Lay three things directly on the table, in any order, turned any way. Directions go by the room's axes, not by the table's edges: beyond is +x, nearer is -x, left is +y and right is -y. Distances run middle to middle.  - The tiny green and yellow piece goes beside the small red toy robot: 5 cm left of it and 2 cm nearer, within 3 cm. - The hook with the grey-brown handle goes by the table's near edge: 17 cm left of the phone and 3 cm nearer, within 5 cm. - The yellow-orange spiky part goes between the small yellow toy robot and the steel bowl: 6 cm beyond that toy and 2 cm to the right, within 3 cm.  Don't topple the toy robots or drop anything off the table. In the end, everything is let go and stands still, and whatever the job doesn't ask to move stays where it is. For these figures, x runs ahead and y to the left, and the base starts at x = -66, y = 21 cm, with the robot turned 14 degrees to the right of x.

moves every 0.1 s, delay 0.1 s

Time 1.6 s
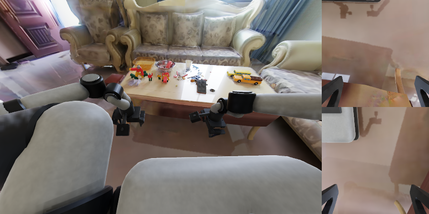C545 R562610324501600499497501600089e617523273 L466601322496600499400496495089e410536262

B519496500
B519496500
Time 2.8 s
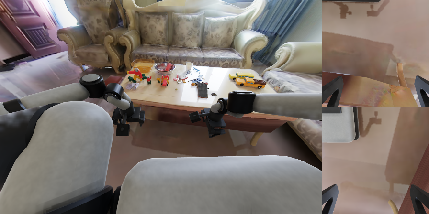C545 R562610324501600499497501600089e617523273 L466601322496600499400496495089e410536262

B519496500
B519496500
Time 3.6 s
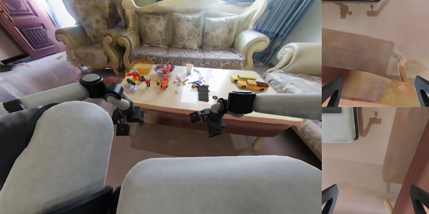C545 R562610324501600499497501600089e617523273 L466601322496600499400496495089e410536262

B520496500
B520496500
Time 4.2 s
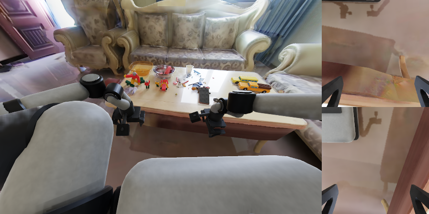C545 R562610324501600499497501600089e617523273 L466601322496600499400496495089e410536262

B519497500
B519496500
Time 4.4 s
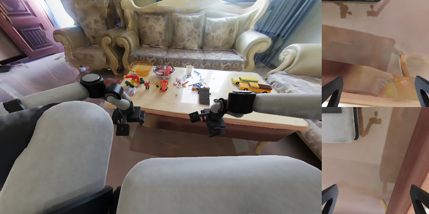C545 R562610324501600499497501600089e617523273 L466601322496600499400496495089e410536262

B519496500
B519496500
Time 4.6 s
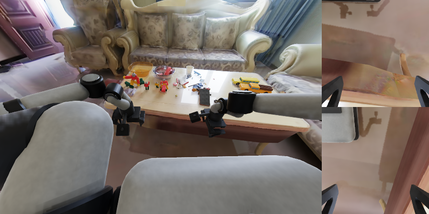C545 R562610324501600499497501600089e617523273 L466601322496600499400496495089e410536262

B519496500
B520496500
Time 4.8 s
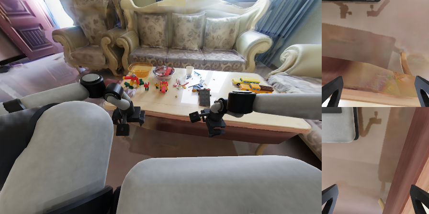C545 R562610324501600499497501600089e617523273 L466601322496600499400496495089e410536262

B520496500
B520497500
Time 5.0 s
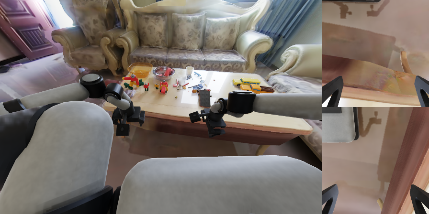C545 R562610324501600499497501600089e617523273 L466601322496600499400496495089e410536262

B519497500
B519497500
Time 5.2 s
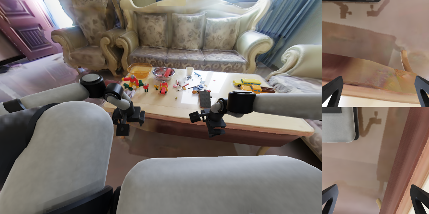C545 R562610324501600499497501600089e617523273 L466601322496600499400496495089e410536262

B519496500
B519496500
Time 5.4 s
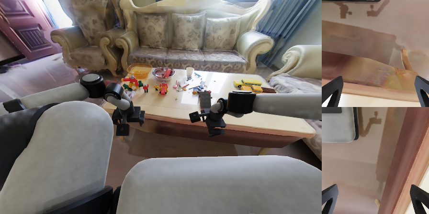C545 R562610324501600499497501600089e617523273 L466601322496600499400496495089e410536262

B519496500
B519496500
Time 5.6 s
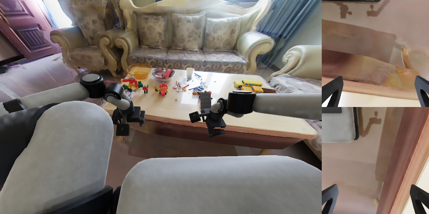C545 R562610324501600499497501600089e617523273 L466601322496600499400496495089e410536262

B519496500
B519496500
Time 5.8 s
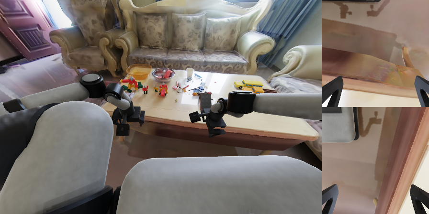C545 R562610324501600499497501600089e617523273 L466601322496600499400496495089e410536262

B519497500
B519497500
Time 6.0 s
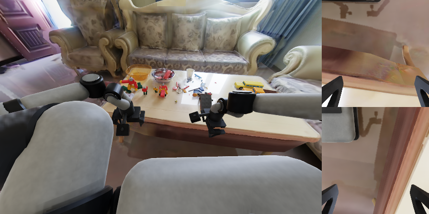C545 R562610324501600499497501600089e617523273 L466601322496600499400496495089e410536262

B519497500
B519496500
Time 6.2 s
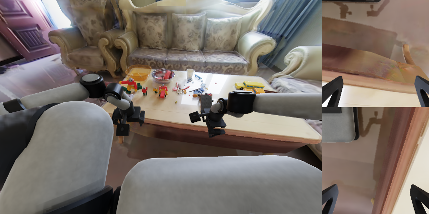C545 R562610324501600499497501600089e617523273 L466601322496600499400496495089e410536262

B520496500
B520496500
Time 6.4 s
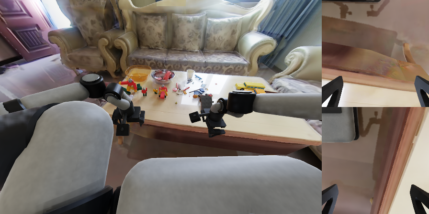C545 R562610324501600499497501600089e617523273 L466601322496600499400496495089e410536262

B520496500
B519496500
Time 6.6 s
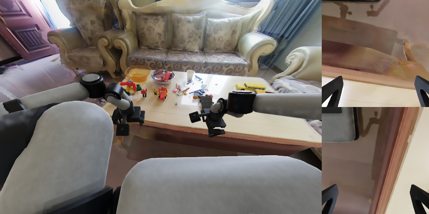C545 R562610324501600499497501600089e617523273 L466601322496600499400496495089e410536262

B519496500
B519497500
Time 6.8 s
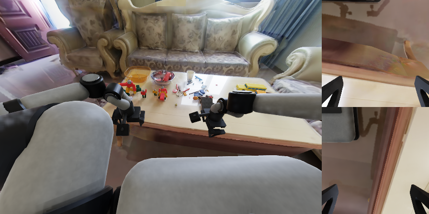C545 R562610324501600499497501600089e617523273 L466601322496600499400496495089e410536262

B519497500
B519497500
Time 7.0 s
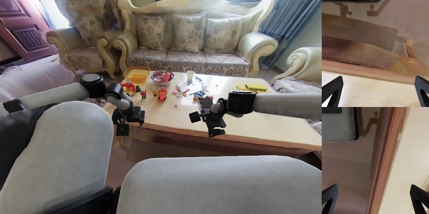C545 R562610324501600499497501600089e617523273 L466601322496600499400496495089e410536262

B519496500
B519496500
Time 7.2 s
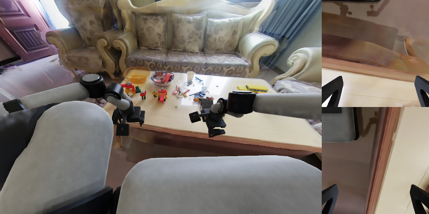C545 R562610324501600499497501600089e617523273 L466601322496600499400496495089e410536262

B519496500
B520496500
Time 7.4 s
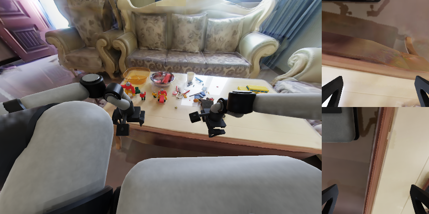C545 R562610324501600499497501600089e617523273 L466601322496600499400496495089e410536262

B520496500
B520496500
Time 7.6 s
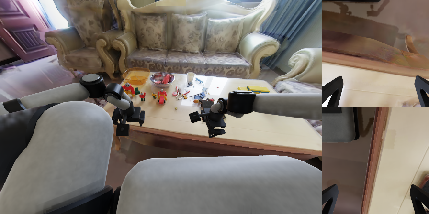C545 R562610324501600499497501600089e617523273 L466601322496600499400496495089e410536262

B519497500
B519497500
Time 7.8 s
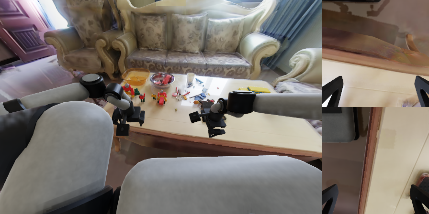C545 R562610324501600499497501600089e617523273 L466601322496600499400496495089e410536262

B519497499
B519496500
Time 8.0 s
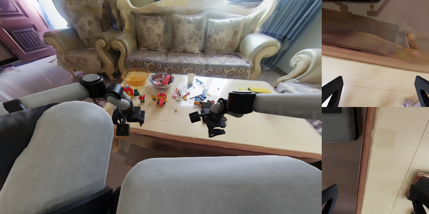C545 R562610324501600499497501600089e617523273 L466601322496600499400496495089e410536262

B519496500
B519496500
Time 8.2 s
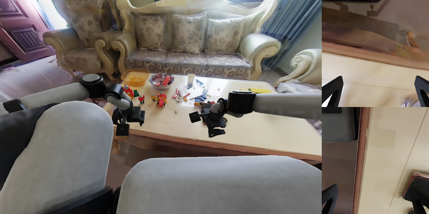C545 R562610324501600499497501600089e617523273 L466601322496600499400496495089e410536262

B519496500
B519496500
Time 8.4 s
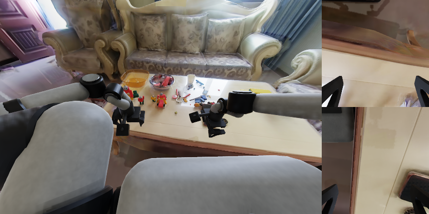C545 R562610324501600499497501600089e617523273 L466601322496600499400496495089e410536262

B519496500
B519496500
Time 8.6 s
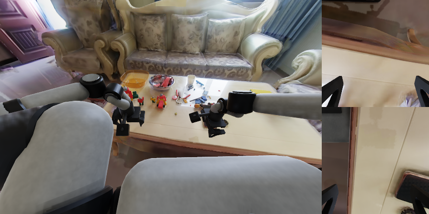C545 R562610324501600499497501600089e617523273 L466601322496600499400496495089e410536262

B519497500
B520497500
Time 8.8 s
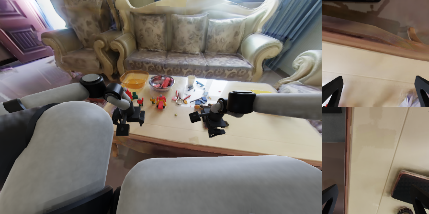C545 R562610324501600499497501600089e617523273 L466601322496600499400496495089e410536262

B520497500
B520496500
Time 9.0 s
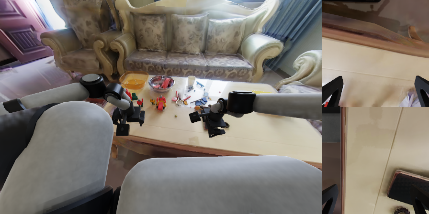C545 R562610324501600499497501600089e617523273 L466601322496600499400496495089e410536262

B519496500
B519496500
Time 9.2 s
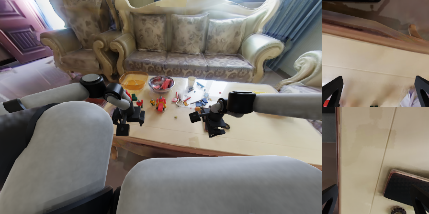C545 R562610324501600499497501600089e617523273 L466601322496600499400496495089e410536262

B519496500
B519496500
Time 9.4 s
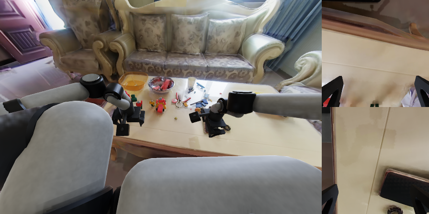C545 R562610324501600499497501600089e617523273 L466601322496600499400496495089e410536262

B519496500
B519497500
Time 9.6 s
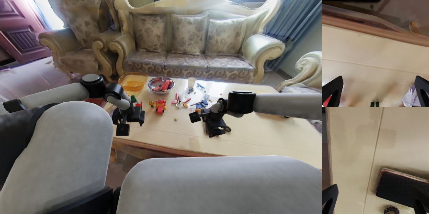C545 R562610324501600499497501600089e617523273 L466601322496600499400496495089e410536262

B519497500
B519497500
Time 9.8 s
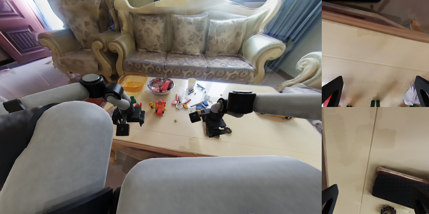C545 R562610324501600499497501600089e617523273 L466601322496600499400496495089e410536262

B520496500
B520496500
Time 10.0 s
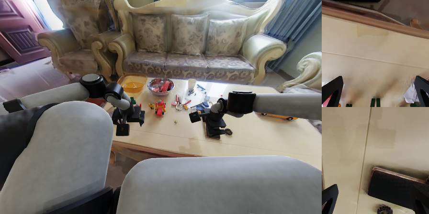C545 R562610324501600499497501600089e617523273 L466601322496600499400496495089e410536262

B520496500
B519496500
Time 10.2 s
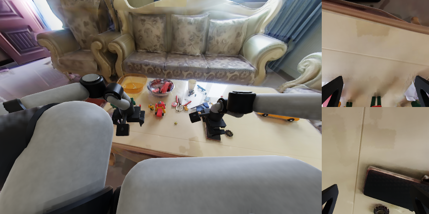C545 R562610324501600499497501600089e617523273 L466601322496600499400496495089e410536262

B519496500
B519496500
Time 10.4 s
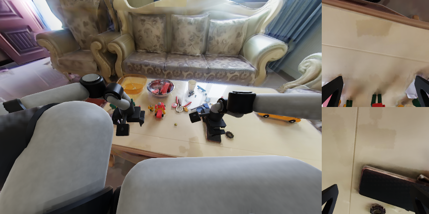C545 R562610324501600499497501600089e617523273 L466601322496600499400496495089e410536262

B519497500
B519497500
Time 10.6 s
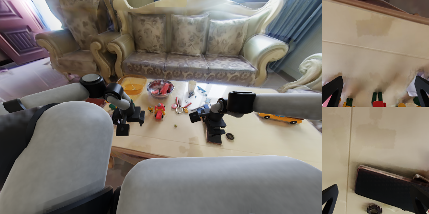C545 R562610324501600499497501600089e617523273 L466601322496600499400496495089e410536262

B519497500
B519496500
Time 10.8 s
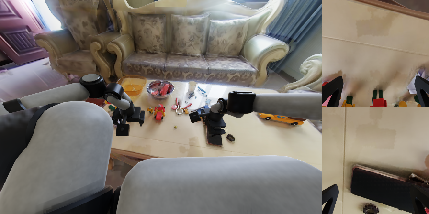C545 R562610324501600499497501600089e617523273 L466601322496600499400496495089e410536262

B519496500
B520496500
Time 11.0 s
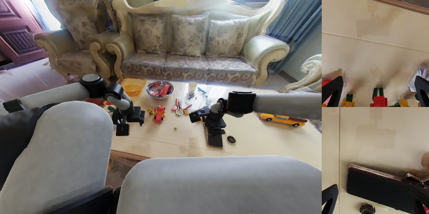C545 R562610324501600499497501600089e617523273 L466601322496600499400496495089e410536262

B520496500
B515497500
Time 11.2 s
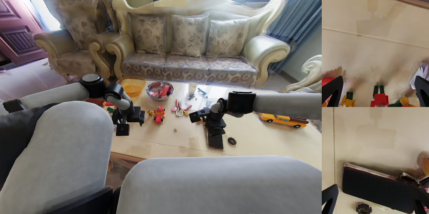C545 R562610324501600499497501600089e617523273 L466601322496600499400496495089e410536262

B509498500
hold
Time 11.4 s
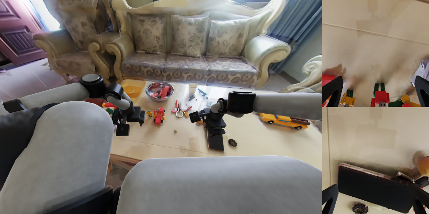C545 R562610324501600499497501600089e617523272 L466601322496600499400496495089e410536262

hold
hold
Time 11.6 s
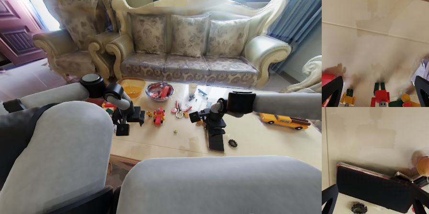C545 R562610324501600499497501600089e617523273 L466601322496600499400496495089e410536262

hold
R496499507500497500460
R493498515500493500460
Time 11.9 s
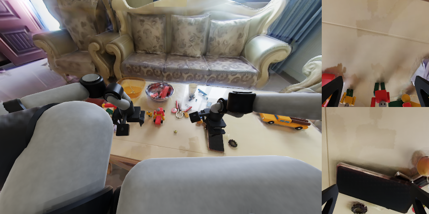C545 R561610324501600499497501600082e617523273 L466601322496600499400496495089e410536262

R488497526500485500460
R485494534500480500468
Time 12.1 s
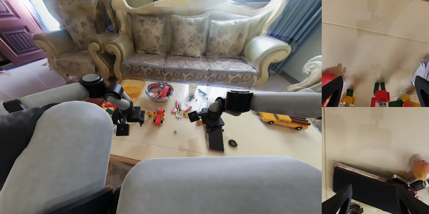C545 R560610327501600498491502600047e616523275 L466601322496600499400496495089e410536262

R482493540501474500484e488498521
R481494540501470501495e487500522
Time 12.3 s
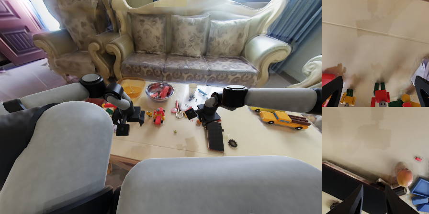C545 R556609334501600498475502597024e614524279 L466601322496600499400496495089e410536262

R482496539501467500500
R483498538501467500500
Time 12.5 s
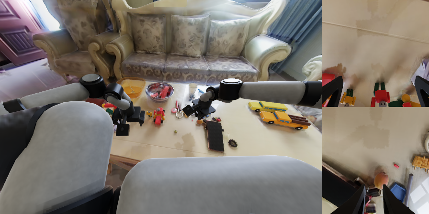C545 R552608342500600500453501589021e612524283 L466601322496600499400496495089e410536262

R482501536500467500500
R482504534499467500500
